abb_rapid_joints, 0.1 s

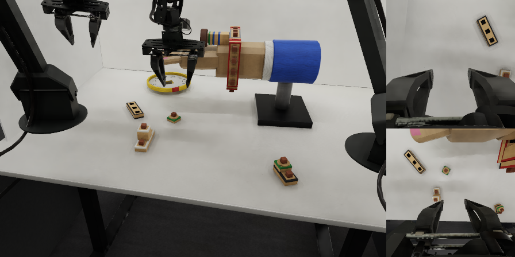R joints 58 31 -14 -6 71 58, 269 123 173, 9 -1 -100, 5 -100 1, 55. L joints 12 -23 36 6 61 0, 274 372 262, 24 15 -96, 17 -98 -11, 46. Camera -451 -73 476, 84 17 -52, 20 -98 0
T_ROB_R: MoveAbsJ [58.1,30.6,-14.0,-5.5,71.2,57.8], vmax, fine, tool0;
T_ROB_R: g_MoveTo 55.1;
T_ROB_L: MoveAbsJ [11.8,-22.6,36.4,5.6,60.6,0.0], vmax, fine, tool0;
T_ROB_L: g_MoveTo 45.7;

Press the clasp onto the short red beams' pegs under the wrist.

T_ROB_R: MoveAbsJ [60.2,41.7,-24.4,-2.5,71.7,58.7], vmax, fine, tool0;
T_ROB_R: g_MoveTo 55.8;
T_ROB_L: MoveAbsJ [11.3,-22.1,35.9,5.2,60.4,-0.3], vmax, fine, tool0;
T_ROB_L: g_MoveTo 46.2;
